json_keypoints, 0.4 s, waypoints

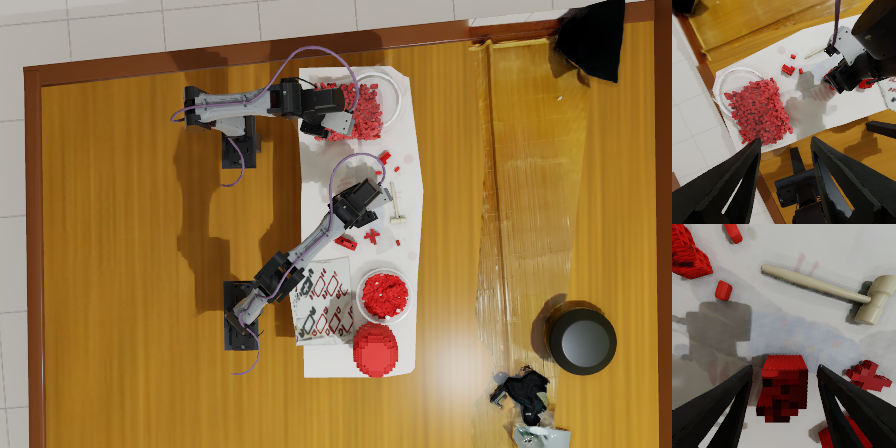R 363 57 33, 24 12 -96, 44 -90 0, 64. L 277 262 263, 35 -13 -93, -30 -95 2, 50. Camera 351 1 1996, -4 0 -100, 100 -1 -4
{"right": {"points": [335.0, 43.0, 149.2, 344.8, 95.2, 33.7, 381.8, 19.4, 33.3]}, "left": {"points": [234.8, 278.1, 373.8, 266.5, 228.7, 263.5, 287.7, 295.5, 261.9]}}

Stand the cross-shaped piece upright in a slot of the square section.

{"right": {"points": [334.8, 44.6, 139.2, 343.1, 95.0, 22.9, 379.8, 19.8, 22.9]}, "left": {"points": [234.8, 278.1, 373.8, 266.3, 228.8, 263.4, 287.4, 295.4, 261.8]}}
